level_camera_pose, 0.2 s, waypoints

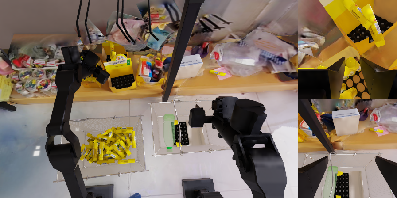R 220 491 159, -5 68 73, 100 3 4, 86. L -265 612 422, 15 69 71, 80 34 -49, 26. Camera 814, 0 93 36, 100 0 0
R555623290495568573600503504086 L434653356515569571580534451026

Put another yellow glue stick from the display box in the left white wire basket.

L434653355514569571579535450027
